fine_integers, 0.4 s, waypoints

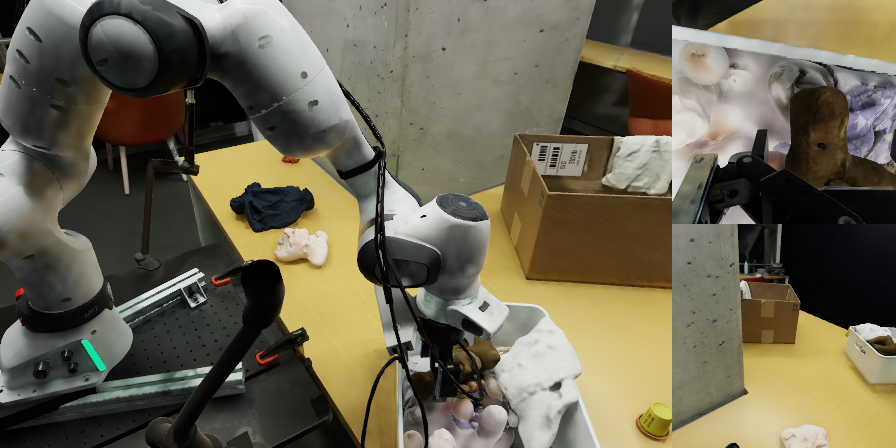R 508 -337 142, 0 0 -100, 41 91 0, 89. Camera 116 -721 803, 39 74 -55, 88 -47 0
50825,-33714,14225,-6577,-30683,17,8865

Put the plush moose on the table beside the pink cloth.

51151,-34190,13723,-6565,-30728,-2,8880
